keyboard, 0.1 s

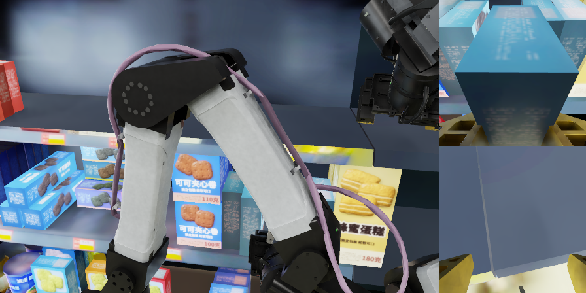R 289 181 553, 29 65 71, 93 -1 -37, 76. L 107 385 510, 16 32 93, 99 1 -17, 34. Camera 487, 0 38 93, 100 0 0

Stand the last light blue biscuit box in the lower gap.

L> x11
